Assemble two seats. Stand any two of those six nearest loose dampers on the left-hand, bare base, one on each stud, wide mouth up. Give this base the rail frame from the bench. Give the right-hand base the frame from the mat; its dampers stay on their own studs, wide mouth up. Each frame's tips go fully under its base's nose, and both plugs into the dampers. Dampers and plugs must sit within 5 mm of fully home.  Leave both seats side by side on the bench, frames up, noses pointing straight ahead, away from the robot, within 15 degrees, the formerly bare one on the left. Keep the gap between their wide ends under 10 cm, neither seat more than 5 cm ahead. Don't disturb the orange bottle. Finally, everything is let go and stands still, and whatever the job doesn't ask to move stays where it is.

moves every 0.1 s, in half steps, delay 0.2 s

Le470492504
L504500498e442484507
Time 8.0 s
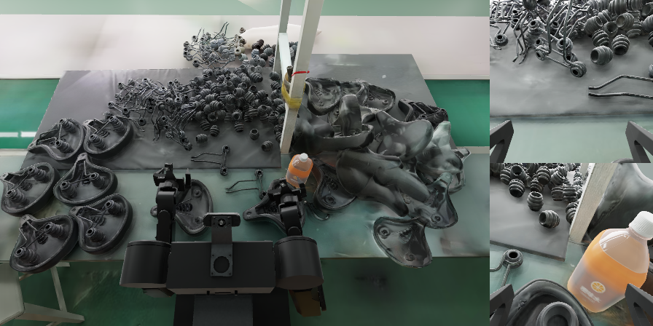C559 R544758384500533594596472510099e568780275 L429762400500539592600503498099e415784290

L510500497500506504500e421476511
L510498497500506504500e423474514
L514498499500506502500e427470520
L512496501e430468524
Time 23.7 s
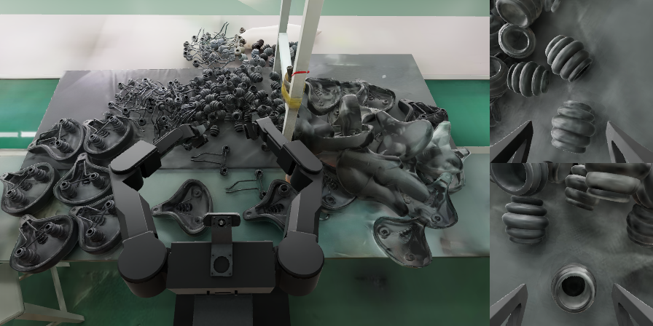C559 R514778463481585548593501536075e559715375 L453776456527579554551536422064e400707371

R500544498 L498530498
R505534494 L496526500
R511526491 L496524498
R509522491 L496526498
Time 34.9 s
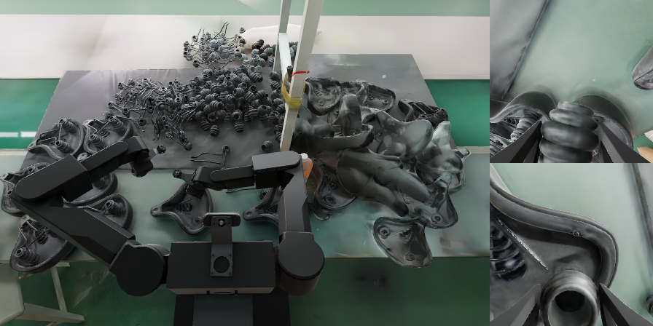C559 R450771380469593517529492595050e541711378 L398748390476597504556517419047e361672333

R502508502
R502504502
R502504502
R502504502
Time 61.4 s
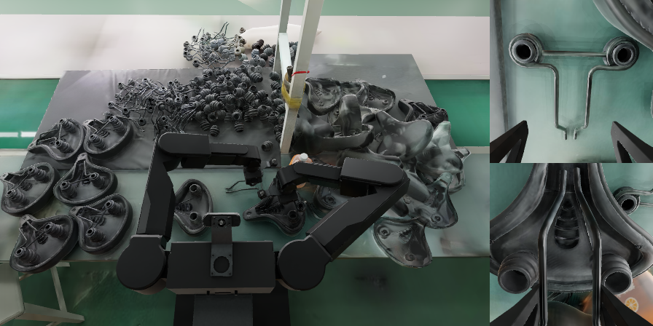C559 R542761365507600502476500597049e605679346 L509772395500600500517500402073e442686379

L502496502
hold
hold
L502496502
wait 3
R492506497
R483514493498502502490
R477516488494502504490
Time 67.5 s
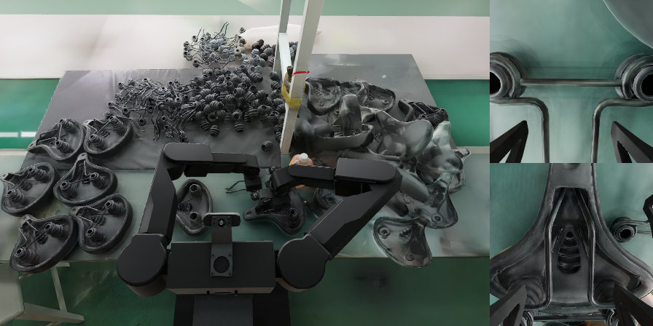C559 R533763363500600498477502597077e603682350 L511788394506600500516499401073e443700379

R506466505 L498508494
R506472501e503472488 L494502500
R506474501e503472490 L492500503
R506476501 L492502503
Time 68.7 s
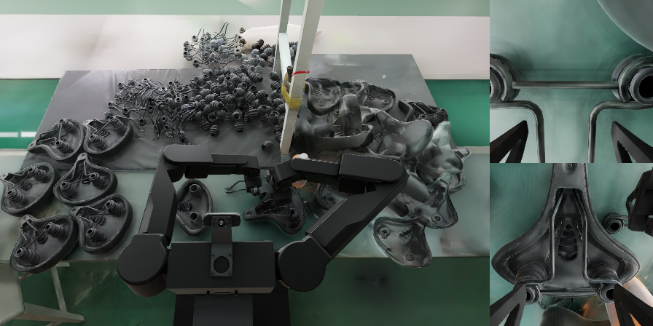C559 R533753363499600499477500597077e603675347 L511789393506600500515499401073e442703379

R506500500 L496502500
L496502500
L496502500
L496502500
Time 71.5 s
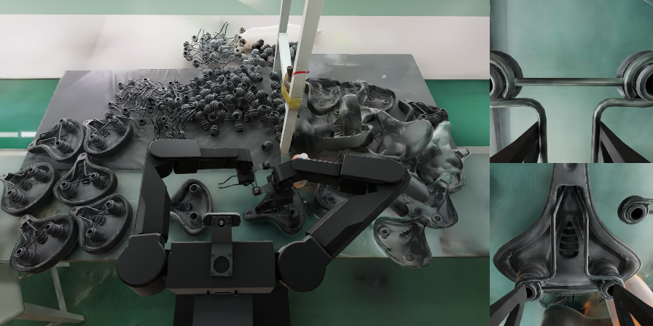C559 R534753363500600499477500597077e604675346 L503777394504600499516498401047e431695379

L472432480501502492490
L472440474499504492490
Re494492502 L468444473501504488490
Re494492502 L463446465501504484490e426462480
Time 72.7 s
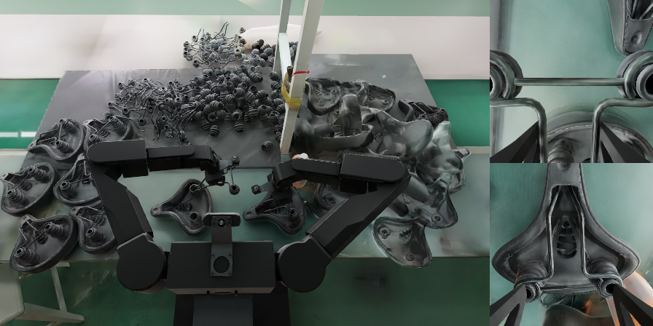C559 R532753364500600500481500598077e602674347 L478752381530596499515495401047e391682365

R432520476498496504500 L441486461501504484490
R435530471496496504500 L437492461501502484490
R443536471496494504500 L437498461501502484490
R454540478498494502500e453532542 L438502459499504482490
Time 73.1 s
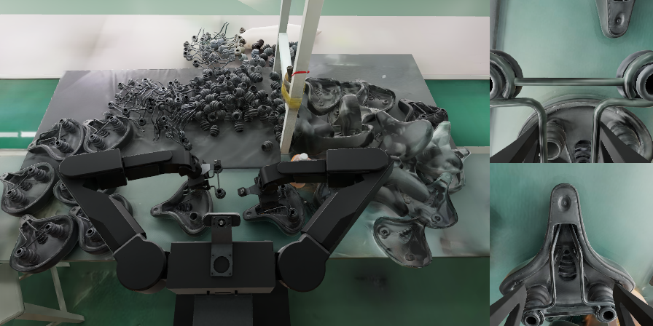C559 R520754361498600500482500598077e593674356 L465749376540592500513494401047e375683353

R460544477496496502500 L443502463499502484490
R468550481496496500500 L450512472499500488490
R481556484 L466520475499502490490
R487552485 L474524478500500494490
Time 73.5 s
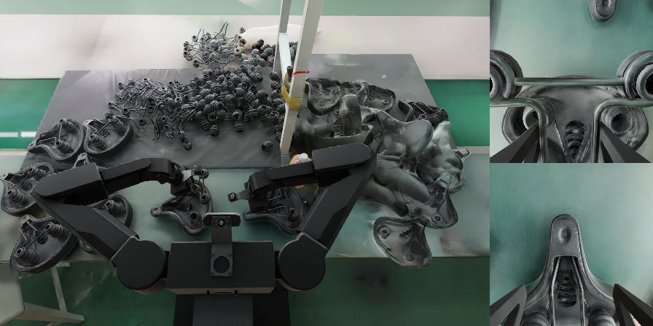C559 R511760359495600501481498598077e585679364 L452751370549587499511493401047e362686340

R491534493 L485514485
R494518497e500528504 L491514489498500498490
R494510499e504524500 L497518488
R494508499 L495522490498502498490
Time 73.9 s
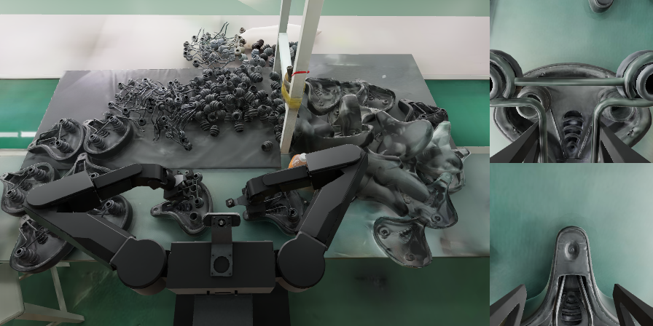C559 R510767357496600499479500598077e582685367 L447754368552585501511494401047e358688334

R496504502 L493518491
R496502504 L492516495
R496502502 L492516497
R496502502 L492518499498498498490
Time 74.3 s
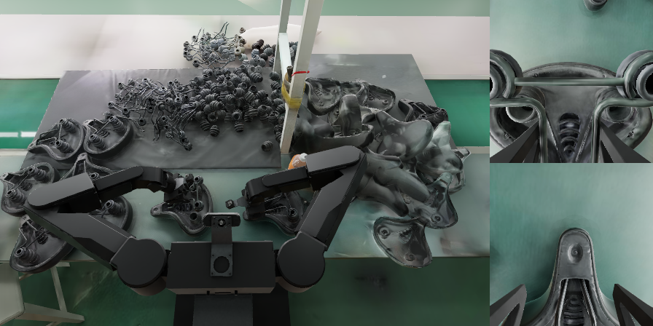C559 R509768356496600498479501598077e582687367 L447757366554584499509494401047e358689334

R496502502 L492518499
R494502502 L492512499
R496502502 L494506500
R498504500 L496502500
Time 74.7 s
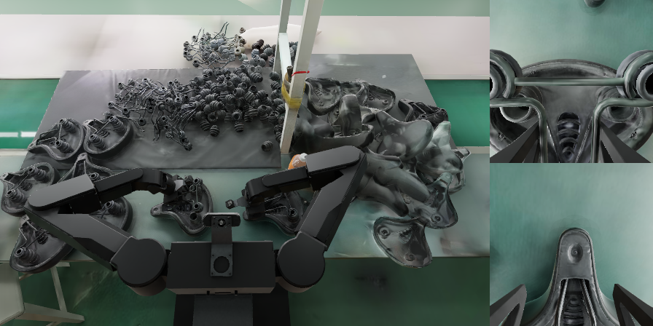C559 R509768356496600498479501598077e582687367 L446760366554584499509493401047e357691333

R498504500 L496502500
R496504500 L496502500
R498504500 L496502500
R498504500 L496502500
R498504500
R498504500
R498504500
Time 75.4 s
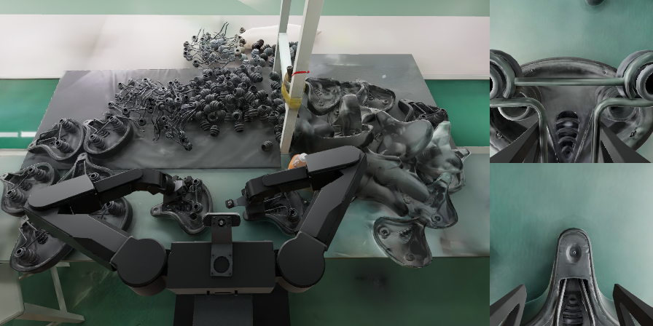C559 R509768356496600499479501598077e582687367 L446761366554584499509493401047e357691333

R498504500
R498504500
hold
hold
hold
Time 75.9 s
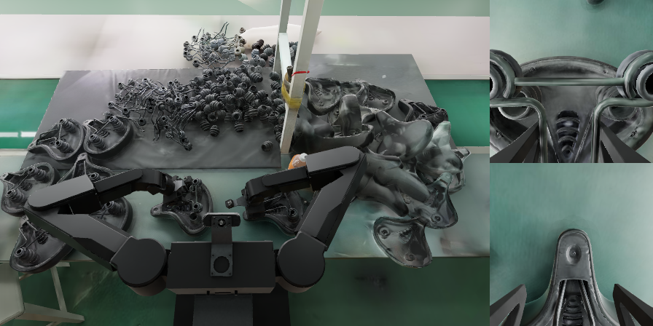C559 R509768356496600498480501598077e582687367 L446761366554584499509493401047e357691333

hold
L490508501498502502490
L482514501498504504490
L482514505
L484510505498500504490
L488510501
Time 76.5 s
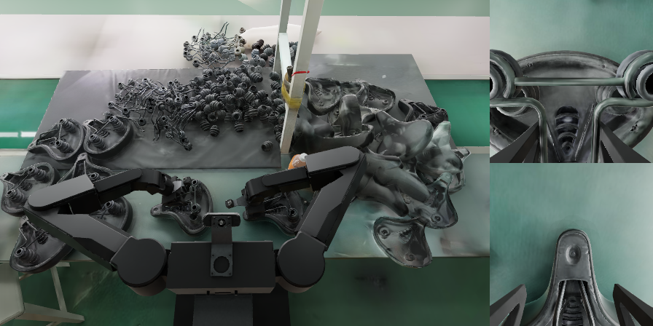C559 R509769356496600498480501598077e582688367 L444762366553585497508492401047e357691333

L488512501498502504490
L490508501
L490508501
L490508499500500504490
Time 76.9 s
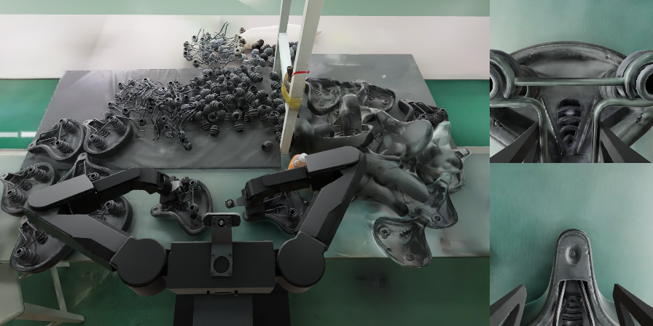C559 R509769356496600498480501598077e582688367 L441764366551586496507491401047e357691333

L488512499
L492508499
L496506498
hold
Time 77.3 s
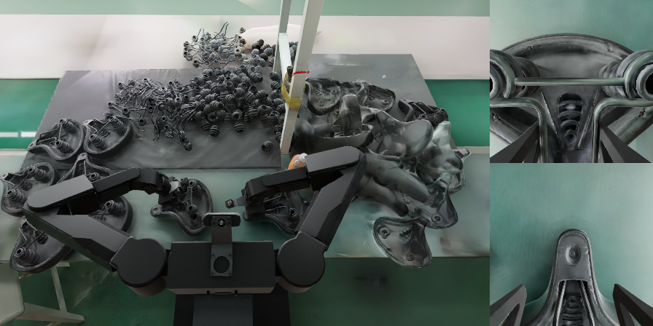C559 R509769356496600498480501598077e582688367 L440765366550587496507491401047e357691332

hold
hold
L498506500500500502506
L500508500
L500510500
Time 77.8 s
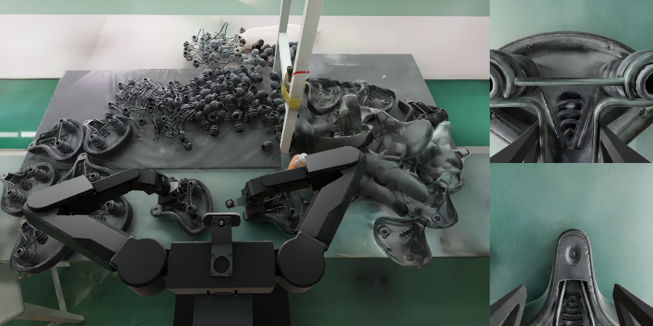C559 R509769356496600498480501598077e582688367 L439765366550587496507491401047e357691332

L500512500
L502512498
L502510498
L501508494
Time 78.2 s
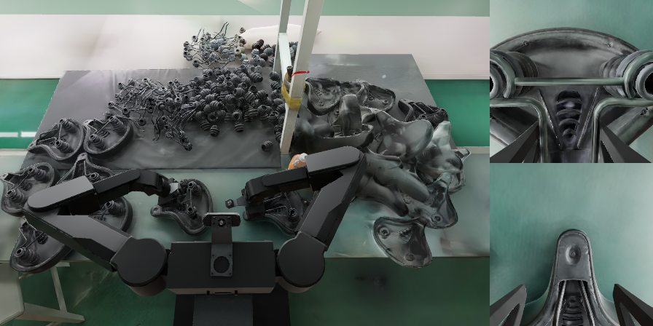C559 R509769356496600498480501598077e582688367 L439767365549587496507491401048e357691332

L503506488
L503504484
L502502480
L504500482
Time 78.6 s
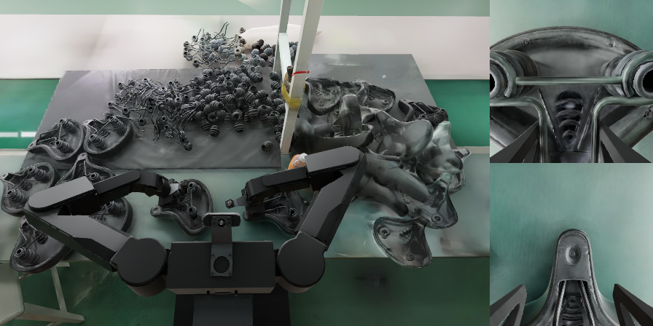C559 R509769356496600498480501598077e582688367 L439768365549587497508492401048e357692332

L508500481
L509500483
L509500483
L509500483
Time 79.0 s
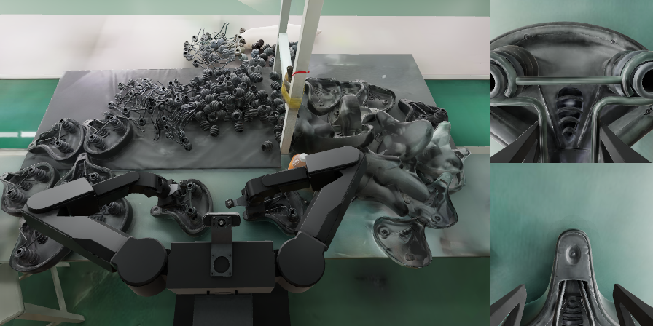C559 R509769356496600498480501598077e582688367 L438768365549587498509492401048e356692331

L509500483
L509500483
L509500485
L507500487
L505500494
L504500496
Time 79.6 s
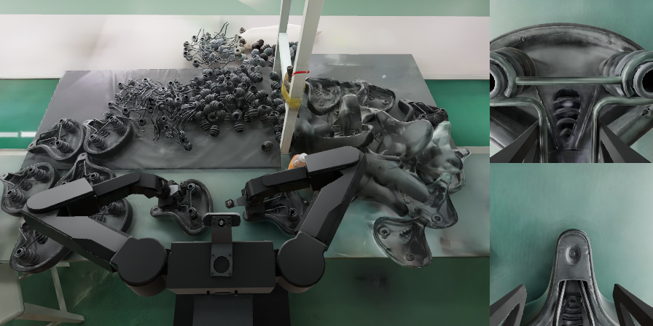C559 R509769356496600498480501598077e582688367 L439768364549587497509492401048e356692331

L504500498
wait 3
L502502498502500500500
L502504498506498500500
L504506496508496499500
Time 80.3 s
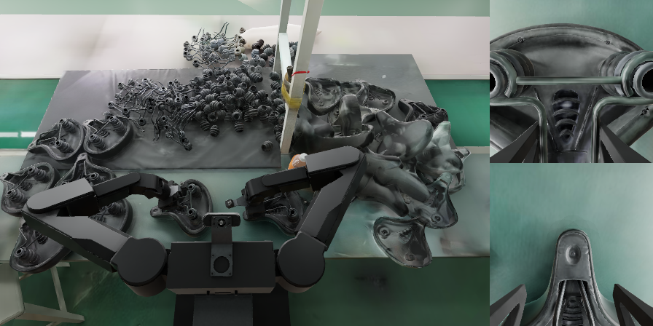C559 R509769356496600498480501598077e582688367 L439768364549587497508492401048e356692331

L500500500500500500500
L500500500500500500500
L499500506
L499500506
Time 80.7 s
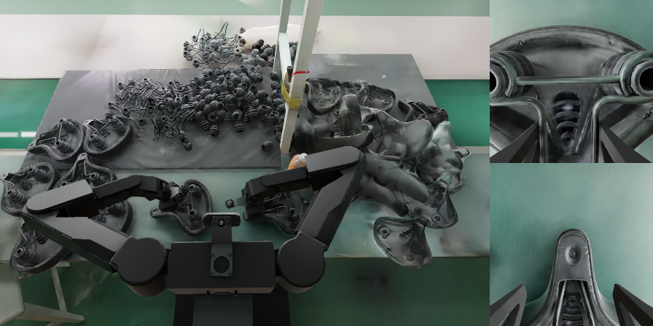C559 R509769356496600498480501598077e582688367 L439769363549587500508495400048e356693330

L499500506
L499500506
L497500506504498500500
L495502508506496501500
L495504506506496501500
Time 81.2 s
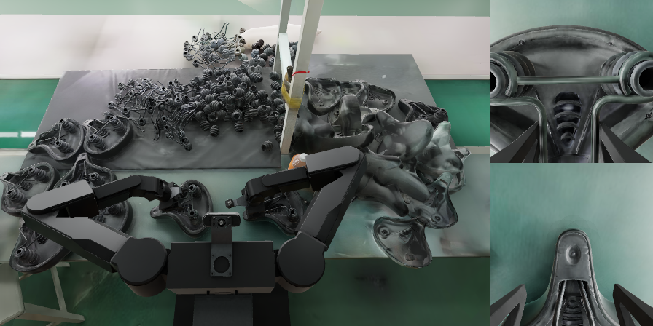C559 R509769356496600498480501598077e582688367 L440769363549587500509496400048e356693330

L492506505506496501500
L491510507
L491514507
L491518507
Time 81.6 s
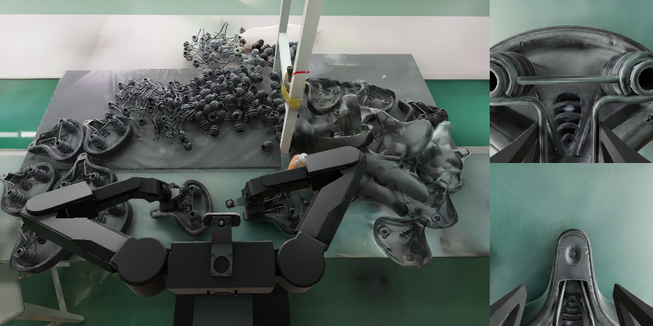C559 R509769356496600498480501598077e582688367 L440769363549587504509499400048e355693330

L500500500500500500500
L500500500
hold
L498502504
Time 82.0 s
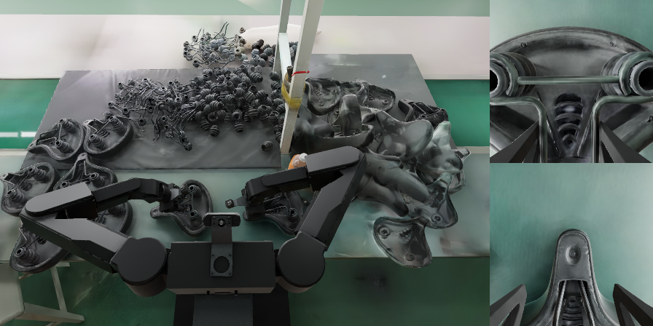C559 R509769356496600498480501598077e582688367 L440769363549587505509500400048e355693329

L495502506
L492502505
L491502507
L489502507
L489502507
L491502507
L491502507
L491502507
L491502507
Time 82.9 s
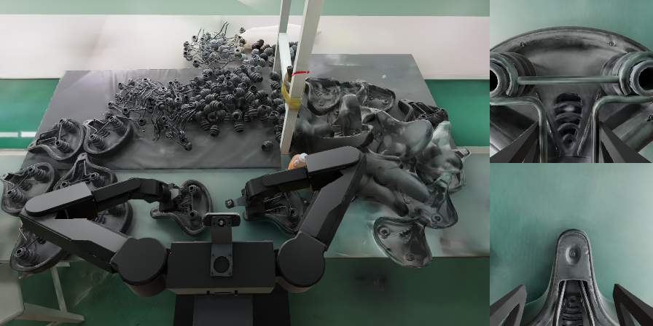C559 R509769356496600498480501598077e582688367 L440769363550587504509500400048e355693329

L491502507
L491502507
L493502507
L494500504
L496500504
L496500504
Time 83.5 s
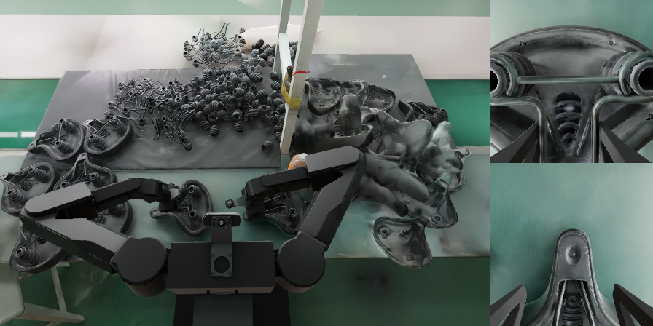C559 R509769356496600498480501598077e582688367 L439769363550587504509500400048e355693329

L496500504
L496500504
L496500504
L496500504
L496500504
L496500504
L496500504
L496500504
L498500504
L498500504
L498500504
L498500504
L498500504
L498500504
L498500504502498500530
L498500502502500500530
L500500500500500500520
hold
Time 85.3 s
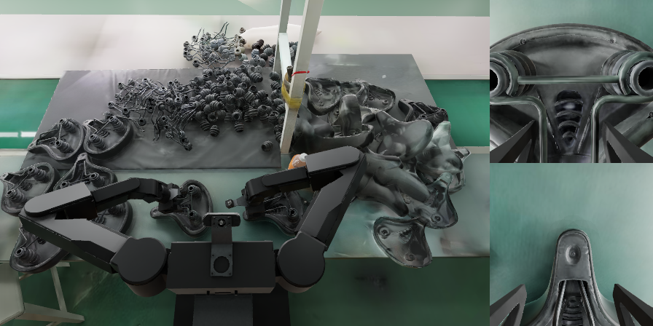C559 R509769356496600498480501598077e582688367 L439770363549587504509500400065e355693329

hold
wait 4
L490474501
L480450500
L450458502
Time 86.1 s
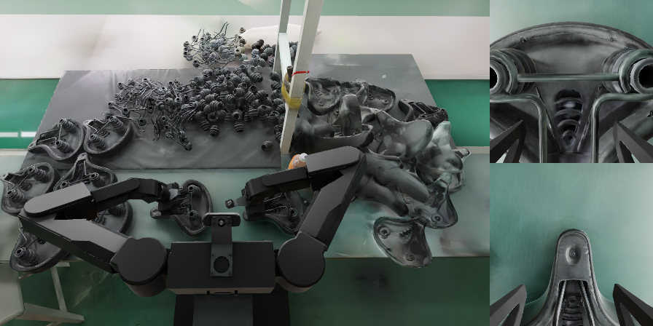C559 R509769356496600498480501598077e582688367 L438769362549587503508499400076e354692327

L434478499
L446496502
L443504509502494504500
L444508505504498506500
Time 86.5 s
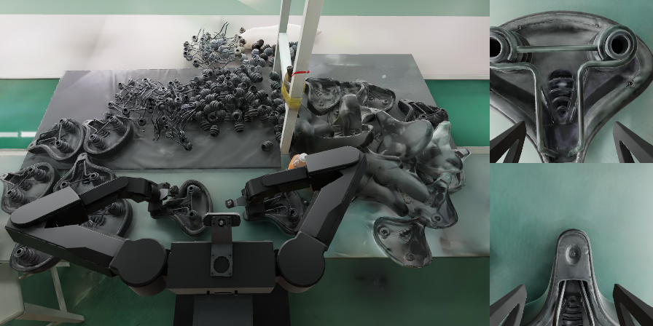C559 R509769356496600498480501598077e582688367 L430765360549587502508498400076e351689319

L436512505502494506500
L460506503502494504500
L470510504501496508500
L474514500501498510500
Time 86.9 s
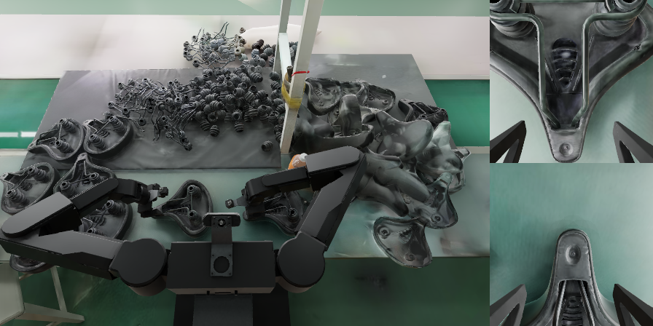C559 R509769356496600498480501598077e582688367 L420766360547588503509499400076e349688313

L472514500501496510500
L474514498499496510500
L478514496499498508500
L480512498500498506500
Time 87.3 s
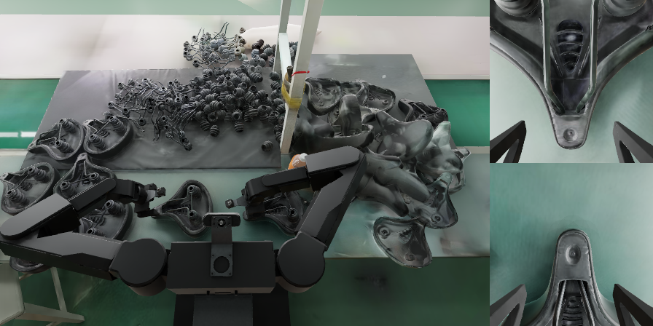C559 R509769356496600498480501598077e582688367 L416768361542591505510501400076e349688312

L482512496499496506500
L479512494499496506500
L481514494499498506500
L486510495
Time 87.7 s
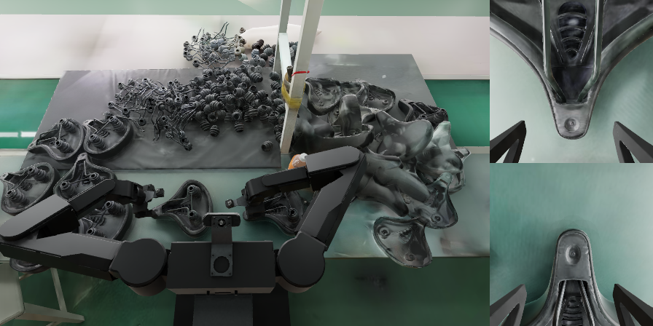C559 R509769356496600498480501598077e582688367 L413769361538592506511502401076e348688311

L492508495
L494506497
L494506497
L494506497
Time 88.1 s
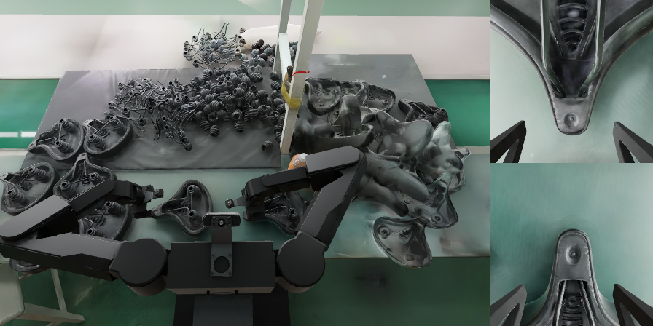C559 R509769356496600498480501598077e582688367 L411770361536593506511502401076e348688311

L496506494
L496506494
L496504496
L496502498
L496502498
L496502498
L496502498
L498502498
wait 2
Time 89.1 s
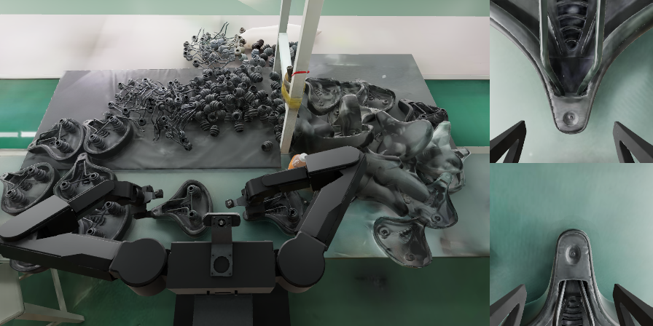C559 R509769356496600498480501598077e582688367 L411771360536593506511502401076e348688311

hold
R496530500 L500526500
R494554502 L502544500
R494552497 L505542494496498500500
R498544496 L512532499
R496538502e500540500 L514528503
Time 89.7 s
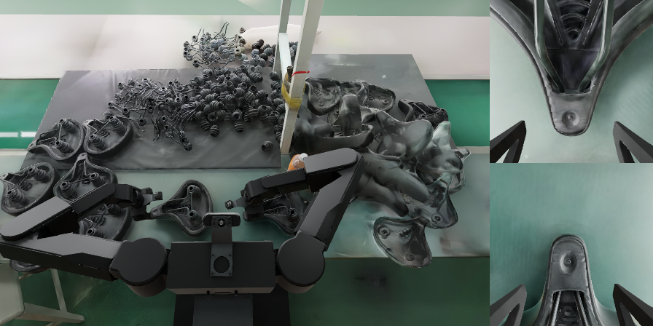C559 R508774357495600499479500598077e581692367 L409776360535594507514502401076e348689311

R498540500e502546498 L510530501
R498528494 L508518501
R497514506 L508514503
R497514508 L510516503
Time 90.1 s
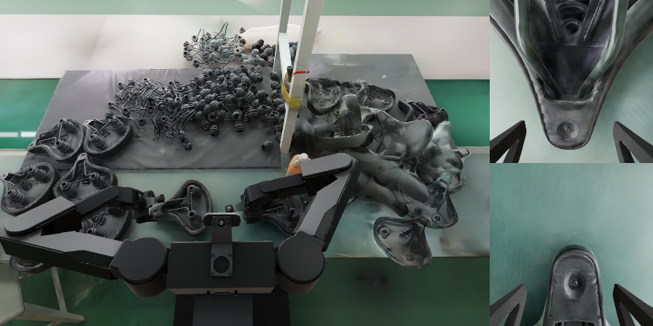C559 R508782356496600498479502598077e580699368 L410781360535594506514502401076e349691314

R498518504 L510518501
R498520498e502524496 L510516501
R498520498e504526496 L510514503
R496520498 L510514503
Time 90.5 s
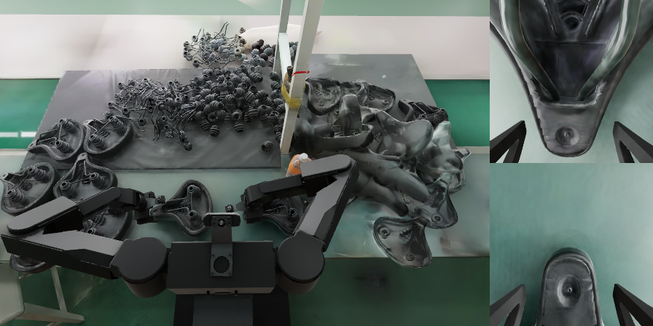C559 R508784357496600499480500598077e580701368 L410784360535594507514502401076e349692315

R498514504 L510512501
R498508504 L510508503
R498504500 L510504503
L512502503
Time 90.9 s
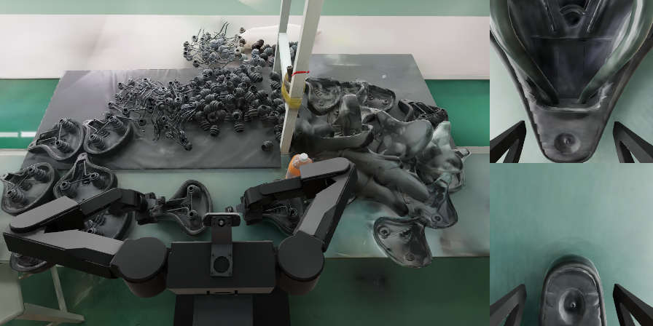C559 R508787357496600498480501598077e581705368 L409786360535594507514502401076e350693316

L510500503
L510500501
L510500501
L510500503
L510502501
L510500503
L510500501
L510502501
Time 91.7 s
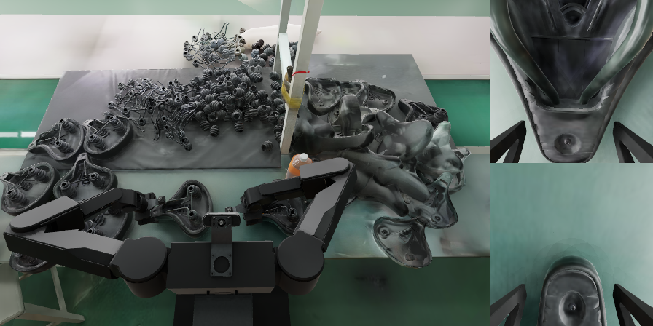C559 R508787357496600498479501598077e580705368 L410786360535594507514502401076e350693317

L510500501
L510500501
L510500503
L510500501
L510500503
L510500503
L510500503
L510500503
L510500503
L508500501
L504500502
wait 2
R502500500500500502460 L502500500500500500460
R500500500500500502460 L504500500500500500460
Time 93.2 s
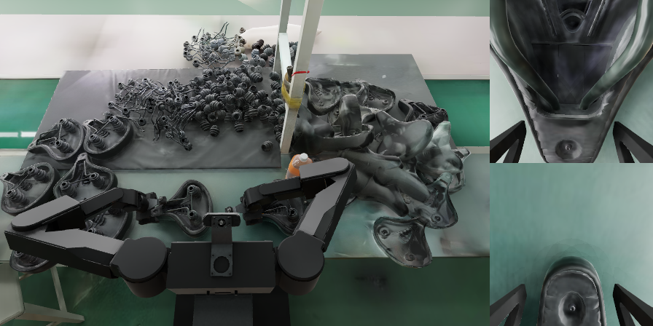C559 R508787357496600498479501598077e580705368 L410787360535593506513502401076e350693317

R502500500500500500470 L504500500500500500471
R504500500500500500483 L502500500500500500483
R504500500500500500483 L504500500500502500483
R504500500500500500483 L504500500500500500483
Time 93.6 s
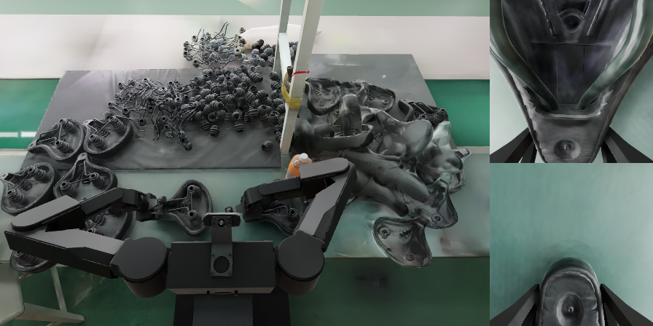C559 R508787357495600499479500598052e580705368 L410787360535593506513502401052e350693317

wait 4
R502492500 L502494500
R500486500 L502486500
R495484510500508500490 L501486510500508500490
R488484521500516500490 L500486520502514500490
R484488527500522500490 L503488532502518498490
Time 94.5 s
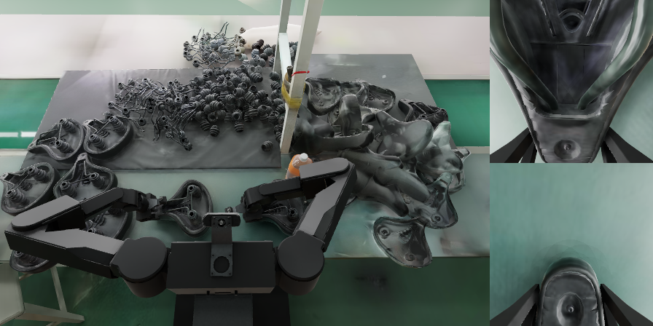C559 R508787357495600499479500598052e580705368 L410786360535594505513501401052e350693318

R483492534500522500490 L503490538504520498490
R477492536500522502490 L503490540504522500490
R473492538502524502490 L507490540504524500490
R475494536500524502490 L512488543504524498490
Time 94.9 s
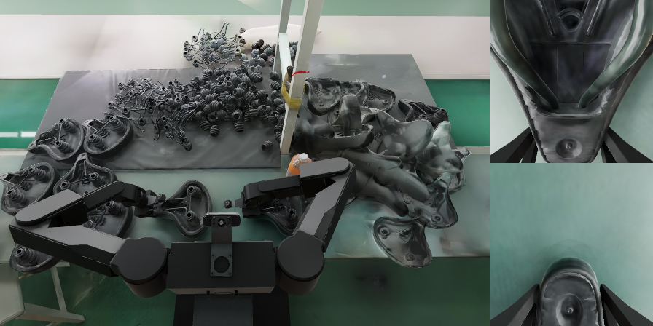C559 R506786362496600499493501600052e580705368 L409786363535594500501499400051e352693322

R475494536500524502490 L512488545504524498490
R477494540500528502490 L514488549504526498490
R477492542500528504490e481492512 L518488551504526498490
R479492542502528504490e481490512 L520488553504526498490
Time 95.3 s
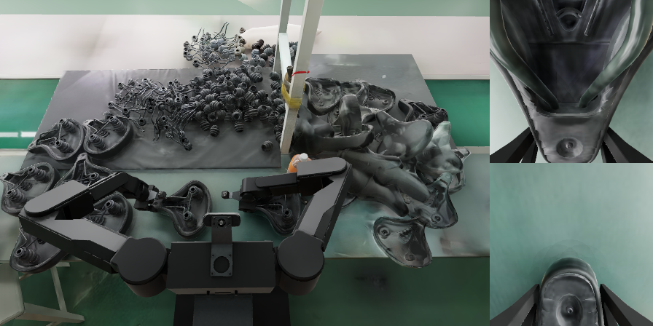C559 R504786368497600500510500599052e578706369 L409786369534594493483499401051e355693329

R500500500500500500490 L500500500500500500490
R500500500500500500490 L500500500500500500490
R499494508502506500490 L497498490
R497494508 L496496494
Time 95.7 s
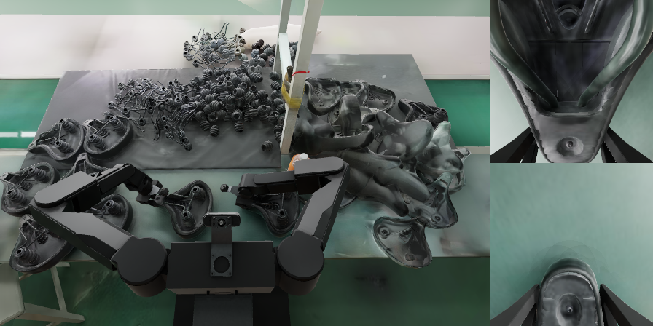C559 R502787372495600499522502598052e576707369 L411786374533594490473499404050e359694336

R498494502 L498496494
R498494502 L498496494
R498482502 L500478494
R498468502 L500462494
R497468512500506502490 L498460502500506500490
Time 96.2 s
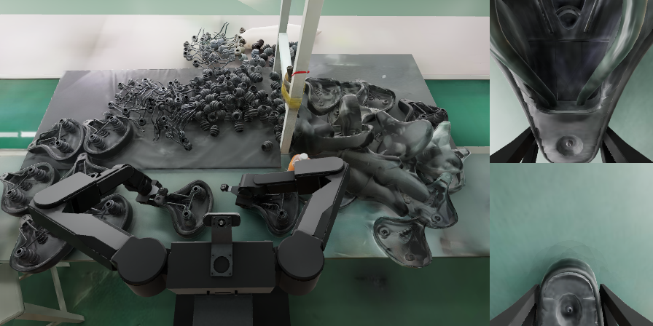C559 R503787372495600500523501597052e576707370 L410786374534593490473500404050e358694335

R496466518502510502490 L505466512504510496490
R492472529502516502490 L512478519504516496490
R493478535502520502490e493478507 L514484525502518498490
R495482541504524502490e491478507 L525484534502520498490
